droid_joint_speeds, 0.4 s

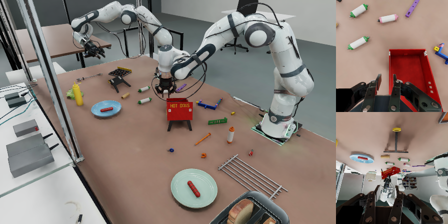R joints -30 42 -16 -79 46 58 29, 485 -720 243, -19 92 -36, -98 -21 -4, 40. L joints -37 30 -17 -101 -10 135 82, 372 -43 136, -16 -21 -96, -80 60 0, 30. Camera 1126 908 806, -53 -65 -55, -78 63 0

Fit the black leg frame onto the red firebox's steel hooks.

[0.01, 0.15, 0.01, -0.04, -0.03, 0.15, -0.13, 0.53, 0.00, 0.01, 0.00, 0.01, 0.00, 0.00, 0.00, 0.64]
